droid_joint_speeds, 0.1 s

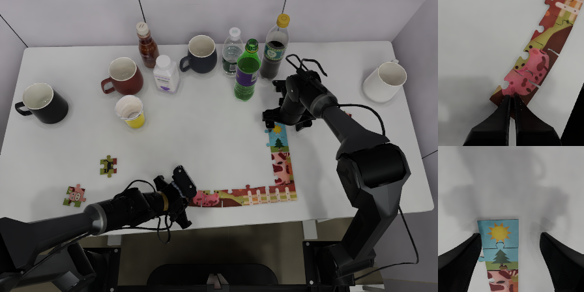R joints 14 113 -80 -2 63 14, 363 -212 23, -2 -1 -100, 1 -100 1, 73. L joints -55 81 -29 1 13 0, 160 66 15, 24 -42 -88, -85 -53 2, 4. Camera -3 -2 848, 35 -3 -94, -2 -100 2

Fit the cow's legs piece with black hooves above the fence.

[-0.34, 0.00, -0.04, 0.01, 0.02, -0.14, 0.26, 0.06, -0.20, -0.06, 0.01, 0.33, -0.22, 0.98]
